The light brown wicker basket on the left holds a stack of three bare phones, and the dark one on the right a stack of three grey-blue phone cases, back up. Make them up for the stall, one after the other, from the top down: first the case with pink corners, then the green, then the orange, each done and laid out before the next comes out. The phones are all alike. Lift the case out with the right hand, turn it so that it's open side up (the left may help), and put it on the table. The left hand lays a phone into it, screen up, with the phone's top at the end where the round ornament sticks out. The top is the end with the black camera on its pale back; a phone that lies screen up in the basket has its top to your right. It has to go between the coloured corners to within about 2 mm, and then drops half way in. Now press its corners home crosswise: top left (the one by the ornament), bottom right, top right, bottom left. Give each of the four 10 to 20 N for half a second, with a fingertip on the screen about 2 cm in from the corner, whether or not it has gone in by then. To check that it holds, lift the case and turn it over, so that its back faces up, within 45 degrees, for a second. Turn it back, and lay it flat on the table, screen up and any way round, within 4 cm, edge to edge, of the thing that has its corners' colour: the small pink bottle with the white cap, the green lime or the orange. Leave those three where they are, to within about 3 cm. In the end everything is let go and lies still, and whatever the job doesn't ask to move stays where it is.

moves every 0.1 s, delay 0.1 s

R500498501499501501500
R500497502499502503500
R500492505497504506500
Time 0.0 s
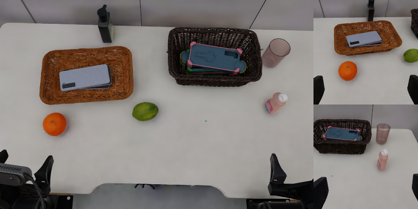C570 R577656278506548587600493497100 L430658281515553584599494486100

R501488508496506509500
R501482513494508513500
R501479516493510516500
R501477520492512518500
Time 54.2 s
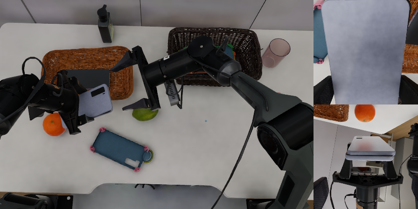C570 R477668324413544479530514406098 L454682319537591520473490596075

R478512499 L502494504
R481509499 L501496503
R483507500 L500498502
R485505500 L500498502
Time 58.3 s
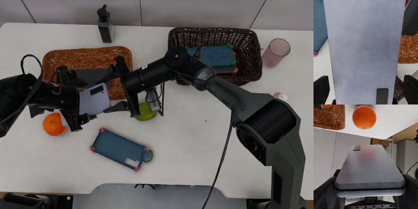C570 R466675323414546479529511405075 L455679320539589524473487595087

R501498498 L500507500
L500505500
L500503500
L500503499
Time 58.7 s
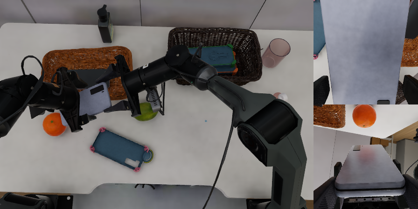C570 R466675323414546479530512405075 L455680320539589524472487595087

L500502499
L500502499
L500502499
hold
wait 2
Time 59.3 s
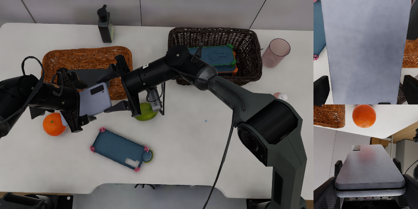C570 R466675323414546479530512405075 L455681320539589523472488595087

hold
L501502501
L502504501
L502503501
L502501500
L502500500500501499460
L502499500500501499460
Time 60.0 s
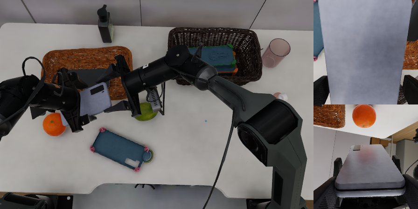C570 R466675323414546479529512405075 L455682320538590523472488595075

L502499501500501500460
L502499500500501500460
L501499500500500500460
R499500499499500500525
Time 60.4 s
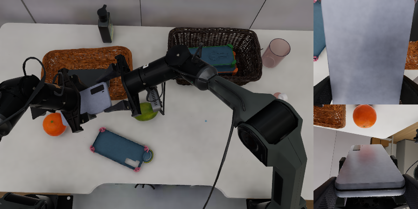C570 R466675323414546479529512405075 L455682320538589523472488595075

R499500499499500500525
R500501500500500500521
R500508501 L501496501
R500513501 L501495501
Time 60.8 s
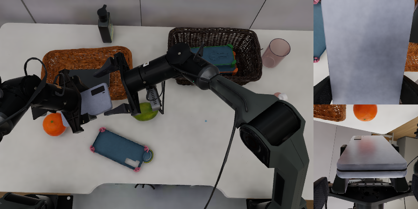C570 R466671323412543479529513405099 L455683320538590521472489596075

R500512501 L501495501
R500511501 L500496502
R510506504 L500496502
R520499506 L500496502
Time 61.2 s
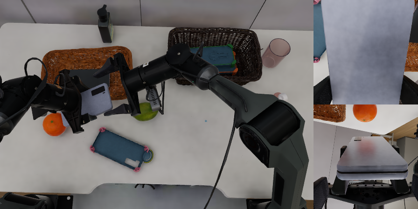C570 R466672323413544478530513405099 L455683320538590521473489596075

R531491509 L500497502502501500490
R539482510 L500498502502503500490
R542477509 L499499502501504501490
R539479507 L499500504503508503490
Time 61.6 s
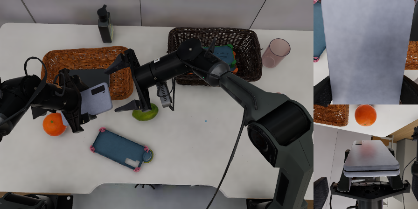C570 R476669326413545479529513405099 L456682320538590522475487596075

R536482505 L499501506503512504490
R524488502 L497503507505517506490
R513493499 L497505508505520508490
R506497497 L496505509505522509490
